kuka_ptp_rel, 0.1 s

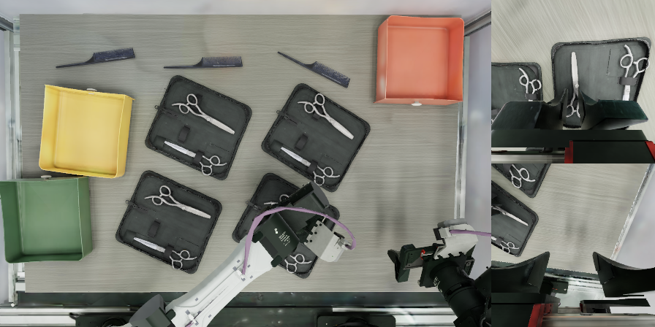R joints -28 70 54 -51 -18 -33, 239 -392 136, 48 8 -87, 15 -99 -1, 92. L joints -52 143 125 -53 30 64, 300 -158 39, -21 -54 -81, -88 47 -9, 22. Camera 450 -5 844, -3 -2 -100, 1 -100 2

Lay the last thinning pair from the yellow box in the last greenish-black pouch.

R: GRIP(92.7)
L: PTP_REL {A1 0.07, A2 -1.46, A3 -0.23, A4 -0.91, A5 -0.17, A6 -0.55}
L: GRIP(23.0)
